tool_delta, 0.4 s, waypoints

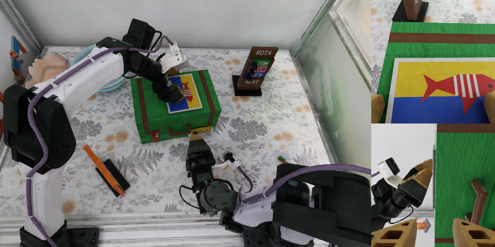R 53 547 246, -21 0 98, 0 100 0, 32. L 9 536 440, 76 64 13, 21 -5 -98, 93. Camera 702, 5 88 48, 100 -6 0

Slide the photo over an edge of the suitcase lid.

R500500500500500500500 L492544504498494494500
